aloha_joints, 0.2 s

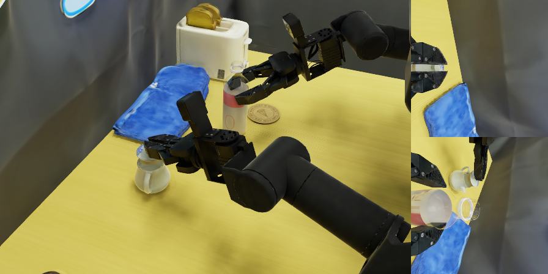R joints 27 -21 16 -139 -7 34 9, 386 -47 161, 76 54 -37, 58 -82 -1, 61. L joints 12 23 -9 -120 19 31 0, 502 173 126, 89 -29 -36, -31 -95 0, 13. Camera 134 762 711, 29 -72 -64, -93 -37 0
[0.202, 0.395, -0.155, -2.097, 0.333, 0.542, 0.002, 0.12, 0.463, -0.367, 0.282, -2.432, -0.118, 0.597, 0.151, 0.57]

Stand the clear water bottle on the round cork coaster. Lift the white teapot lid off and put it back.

[0.196, 0.411, -0.138, -2.164, 0.362, 0.607, 0.020, 0.00, 0.455, -0.383, 0.286, -2.434, -0.132, 0.595, 0.139, 0.19]
